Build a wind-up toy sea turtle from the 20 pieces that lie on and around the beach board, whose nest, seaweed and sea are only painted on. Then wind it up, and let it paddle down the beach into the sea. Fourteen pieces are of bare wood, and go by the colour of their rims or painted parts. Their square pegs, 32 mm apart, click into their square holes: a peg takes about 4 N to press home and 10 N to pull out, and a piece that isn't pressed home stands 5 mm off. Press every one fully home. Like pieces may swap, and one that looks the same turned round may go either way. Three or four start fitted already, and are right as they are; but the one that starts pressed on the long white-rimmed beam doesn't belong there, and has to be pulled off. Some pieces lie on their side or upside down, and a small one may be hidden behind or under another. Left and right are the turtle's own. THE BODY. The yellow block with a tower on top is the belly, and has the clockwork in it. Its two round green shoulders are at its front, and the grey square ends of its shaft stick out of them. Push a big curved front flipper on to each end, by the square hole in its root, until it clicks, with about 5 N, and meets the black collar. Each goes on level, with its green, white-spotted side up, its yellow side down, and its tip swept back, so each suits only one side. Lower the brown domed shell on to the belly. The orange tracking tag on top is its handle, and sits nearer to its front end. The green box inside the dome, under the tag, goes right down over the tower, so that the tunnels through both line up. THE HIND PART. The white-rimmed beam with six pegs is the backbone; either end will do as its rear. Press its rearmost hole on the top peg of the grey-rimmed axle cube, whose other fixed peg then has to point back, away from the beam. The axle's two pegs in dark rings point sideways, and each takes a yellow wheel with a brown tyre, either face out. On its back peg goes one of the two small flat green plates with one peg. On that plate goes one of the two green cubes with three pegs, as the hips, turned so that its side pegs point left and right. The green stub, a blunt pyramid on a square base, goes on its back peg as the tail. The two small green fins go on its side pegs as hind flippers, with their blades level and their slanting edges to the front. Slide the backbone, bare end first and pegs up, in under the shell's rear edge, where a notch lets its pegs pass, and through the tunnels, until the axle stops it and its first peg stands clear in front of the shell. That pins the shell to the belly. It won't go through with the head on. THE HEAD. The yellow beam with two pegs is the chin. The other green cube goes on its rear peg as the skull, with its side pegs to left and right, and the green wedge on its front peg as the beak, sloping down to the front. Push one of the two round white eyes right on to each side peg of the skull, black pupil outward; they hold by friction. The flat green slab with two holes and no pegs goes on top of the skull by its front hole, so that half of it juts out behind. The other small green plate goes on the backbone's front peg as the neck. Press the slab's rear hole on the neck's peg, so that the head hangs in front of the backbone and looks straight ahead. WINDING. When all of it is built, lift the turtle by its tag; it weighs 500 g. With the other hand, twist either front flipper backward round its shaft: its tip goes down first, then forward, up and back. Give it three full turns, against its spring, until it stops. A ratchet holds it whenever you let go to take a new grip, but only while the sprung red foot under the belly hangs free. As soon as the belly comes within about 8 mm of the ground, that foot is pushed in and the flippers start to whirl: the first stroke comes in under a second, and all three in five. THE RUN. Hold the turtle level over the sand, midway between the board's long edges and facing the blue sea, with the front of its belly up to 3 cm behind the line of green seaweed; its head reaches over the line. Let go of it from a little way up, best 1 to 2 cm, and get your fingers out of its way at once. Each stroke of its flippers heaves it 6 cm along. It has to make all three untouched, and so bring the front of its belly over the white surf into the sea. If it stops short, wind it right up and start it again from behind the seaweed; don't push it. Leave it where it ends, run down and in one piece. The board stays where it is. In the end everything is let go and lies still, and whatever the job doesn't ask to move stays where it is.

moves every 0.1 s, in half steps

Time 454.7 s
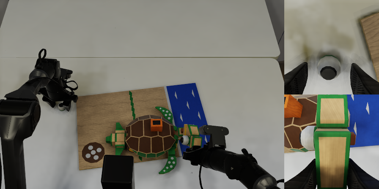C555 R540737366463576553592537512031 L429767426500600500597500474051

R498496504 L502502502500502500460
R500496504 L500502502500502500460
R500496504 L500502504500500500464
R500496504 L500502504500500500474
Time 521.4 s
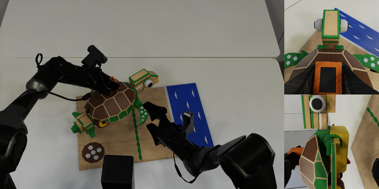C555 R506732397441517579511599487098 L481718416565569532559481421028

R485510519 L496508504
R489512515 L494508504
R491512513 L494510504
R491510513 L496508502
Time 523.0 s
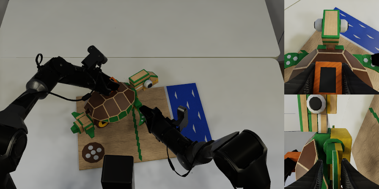C555 R503734401441518579512598487012 L481718416565569532558482421028

R502502496498498500481 L500504502
R502500498498500500495
R502498498498500500495 L500504502
R500498496498498500495 L498504502
R502498496526492462495 L498504502
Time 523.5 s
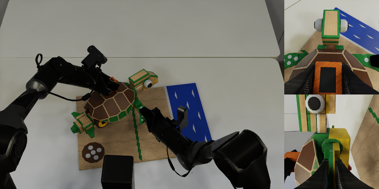C555 R503734401441518579514598488005 L481718416565569532559482421028

R500498496554484427495 L498504502
R500498496576480398495
R502498496584478387495
R502498498588478385495
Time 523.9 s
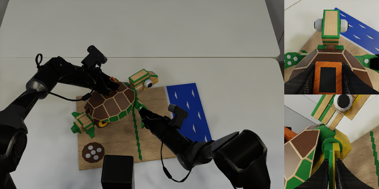C555 R503734401441518579560575527005 L481718416565569532559481421028

R502498498588476383495 L500504500
R502498498588476383495 L500504500
R502498498588478383495 L500504502
R500496496588478385495 L498504502
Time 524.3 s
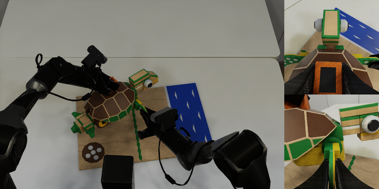C555 R503735401441518579581505559005 L481718416565569532559481421028

R502496498588478385495 L498504502
R502496498588476385495
R502496498588476385495
R500496496588476385495
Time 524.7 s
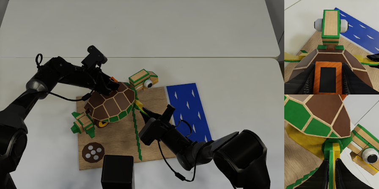C555 R503735401442519579550431553005 L481718416565569532559481421028

R500496496588476385495
R500496496588476385495
R500496496588476385495
R500496496560482423495
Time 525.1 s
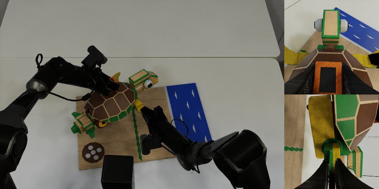C555 R503735401442519579489402515005 L481718416565569532559481421028

R500494496532490460495
R498494496511494489540
R498496496506496498540
R500496496502498500540
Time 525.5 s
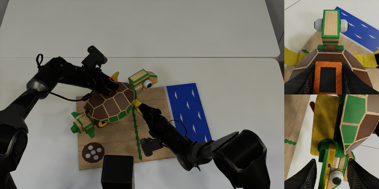C555 R503734401441517579477403504042 L481719416564569533559482421028

R502500496500500500540 L502496498
R502502496498500500540 L502496496
R502502496498500500534 L502496496
R502502496498500502518 L502496496
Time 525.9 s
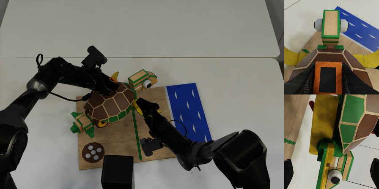C555 R503734401441517579477403503096 L481719416564569533559482421028

R502502498498500502506 L502494498
R504502498 L502496498
R504502498 L500496498
R502504496 L500496498
R502504496 L502494498
R502504496 L502496496
R502504496 L502496496
R502504496 L502496498
R502504498 L502494498
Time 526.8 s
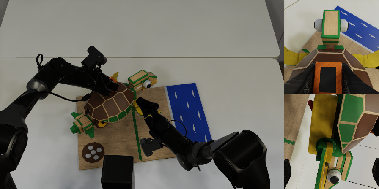C555 R503734401441517579477403503098 L481720416564570532559482421028

R502502498 L502494498
L500494498
L500494498
L502494498
L502494498
L502494498
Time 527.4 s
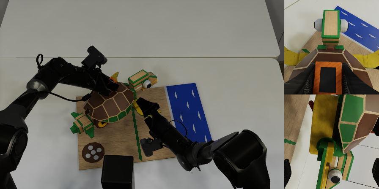C555 R503734401441517579477403504098 L481720416564570532559482421028

L502494498
L502494498
R498504502 L502494498
R496508506500498500500 L502494498
R495512510 L502494498
R493510510 L500494498
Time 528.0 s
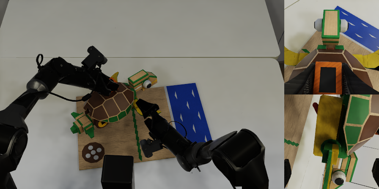C555 R502736401441518578477403505098 L481720416564570532559482421028

R495502510478504535500 L500496498
R496496508452512569500 L502496498
R498494508433516592500 L502496498
R498494508427518598500 L502496498
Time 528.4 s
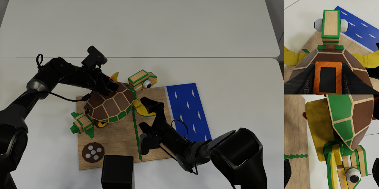C555 R502737401440518578513406532098 L481720416564570532559482421028

R498494508425520600500 L502496498
R498496508425520600500 L502496498
R498496508423520600500 L500496498
R498498506423518600500 L500496498
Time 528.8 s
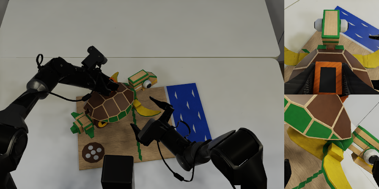C555 R502736401440517578563449559098 L481720416564570532559482421028

R498500506423518600500 L502496498
R500498506423520600500 L502496498
R500500506423518598500 L500496498
R498500506423518598500 L500496498
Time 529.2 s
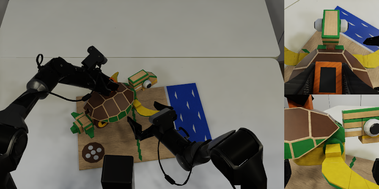C555 R502736401440517578580520557098 L481720416564570532559482421028

R498500506423518598500 L502496498
R498500506423518598500 L502496498
R498498504423518598500 L500496498
R498498504425518598500 L500496498
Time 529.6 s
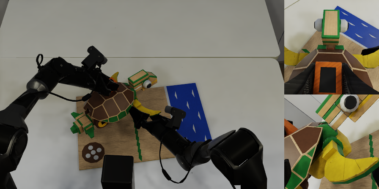C555 R502736401441517578555580524098 L481720416564570532559482421028

R498498504425516596500 L502496498
R498498504425516598500 L502496498
R498496504452510565500 L500496498
R498496506476506531500 L500496498
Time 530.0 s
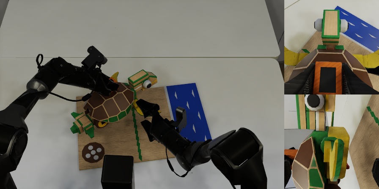C555 R502736401440518578512598487098 L481720416564570532559482421028

R498496506494502508460 L500496498
R498496506502500500460 L502496498
R498496506502500498460 L502496498
R498496506502500498460 L502496498
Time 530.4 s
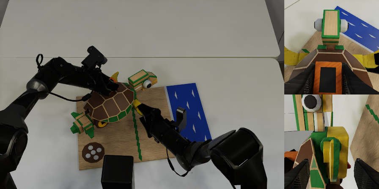C555 R502736401440518578509598485044 L481719416564569532559482421028

R498496506502500498460
R498496506502500498465
R498496506502500498481
R500496506502500498495
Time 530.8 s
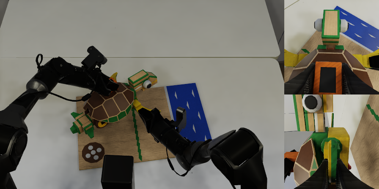C555 R502736402440518578509598485006 L481719416564570532559482421028

R500498504502500498495
R500498504502500498495
R500498504532492460495
R500498504560486425495
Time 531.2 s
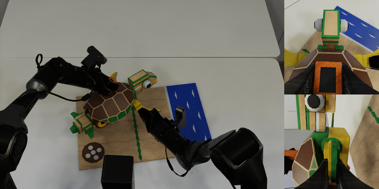C555 R501736402440517578519598493006 L481719416564569532559482421028

R500498504580480397495
R500500502588480387495
R500500502590478383495
R500500502592478383495
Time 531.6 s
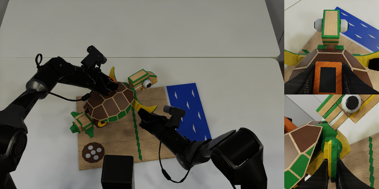C555 R502736402440517578568563538005 L481719416564569533559482421028

R500500502592478383495
R500500502592478383495
R498498500592478383495
R498498500592478383495
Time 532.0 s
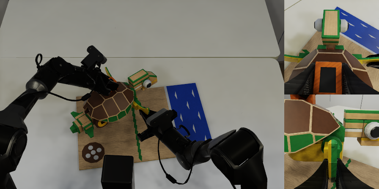C555 R502736402441518578578487562005 L481719416564569533559482421028

R496498500592478383495
R496500498592478383495
R496500498592476383495
R498498500590476385495
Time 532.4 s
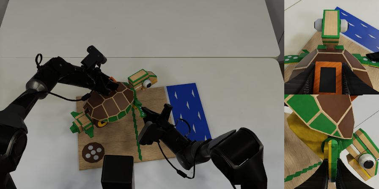C555 R502736402441517579538420546005 L481719416564569533559482421028

R496500498590478385495
R494502496590476383495
R496502496562482418495
R500504496532490456495
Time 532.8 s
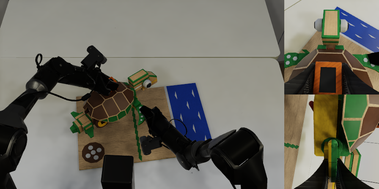C555 R503736403441517579484402509005 L481719416564569533559482421028

R498506494511496483540
R498506494504498492540
R498504494502498496540
R500504496500498498540
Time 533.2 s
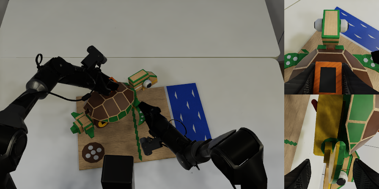C555 R503736403441517579479402505057 L481719416564569532559482422028

R500506496498498498540
R500506496498498498534
R498504494498498498517
R498504494500498500506
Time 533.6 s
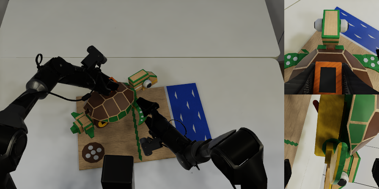C555 R503736403441517579478403505098 L481719416564569532559482422028

R498502496
R498502496
R498502496
R498502496
R498502496
R498502496
R498502496
R500502496
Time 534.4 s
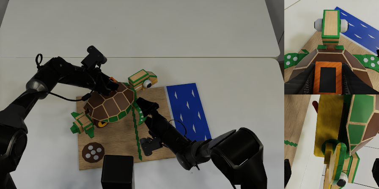C555 R502736402440517578479402505098 L481719416564569532559482421028

R500502496
hold
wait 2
R500500500470508536500
R500500500442514573500
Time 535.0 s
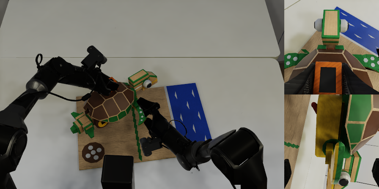C555 R502736402440517578489401513098 L481719416564569532559482421028

R500500500422520601500
R502500502414522609500
R502502502412522611500
R502502502412524613500
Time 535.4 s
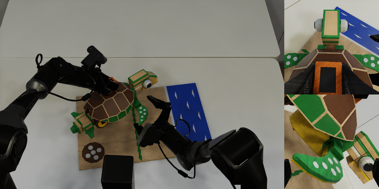C555 R502736402440517578548429552098 L481719416564569532559482421028

R500500500412524613500
R502502502412524611500
R502502502412522611500
R504502502412522611500
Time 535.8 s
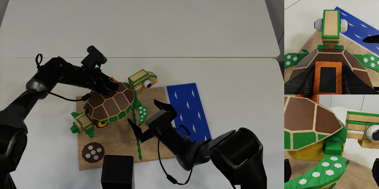C555 R502736402440517578580502560098 L481719416564569532559482421028

R502500502412522611500
R500500502412522611500
R502502502412522611500
R502500502412522611500
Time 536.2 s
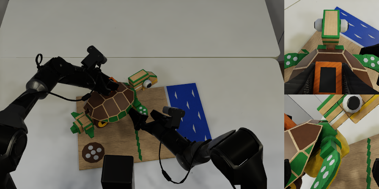C555 R502736402440518578560574529098 L481719416564569532559482421028

R500498502414522611500
R502498502414522609500
R504496498442516571500
R504492492468508534500
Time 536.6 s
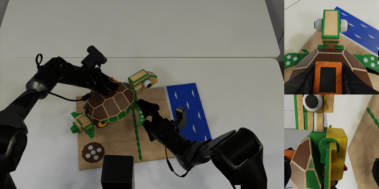C555 R502736401440518578514598487098 L481719416564569532559482421028

R504492494490502509500
R504494496
R500496500
R498494502
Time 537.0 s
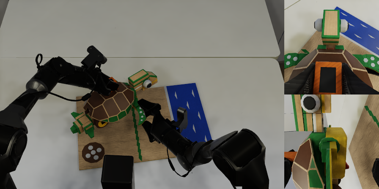C555 R502736401440519578511598484098 L481719416564569532559482421028

R498494502502500500460
R498494504502500500460
R498492504502500500460
R498494502502500500460
